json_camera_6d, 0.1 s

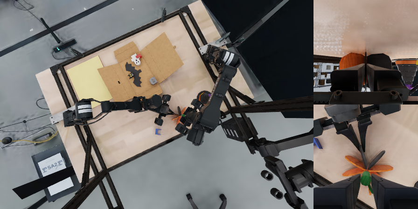R 146 61 743, -24 0 97, 55 -82 13, 15. L 95 54 836, 84 31 44, 31 -95 9, 3. Camera 871, -1 -9 -100
{"right": {"position": [0.146, 0.061, 0.743], "rotation": [-0.798, -0.569, -0.198, 0.554, -0.822, 0.132], "gripper": 0.015}, "left": {"position": [0.095, 0.054, 0.836], "rotation": [-0.446, -0.055, 0.893, 0.305, -0.948, 0.094], "gripper": 0.003}}

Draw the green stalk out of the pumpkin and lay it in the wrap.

{"right": {"position": [0.146, 0.060, 0.737], "rotation": [-0.797, -0.571, -0.196, 0.555, -0.821, 0.135], "gripper": 0.000}, "left": {"position": [0.095, 0.054, 0.836], "rotation": [-0.448, -0.054, 0.893, 0.304, -0.948, 0.096], "gripper": 0.000}}
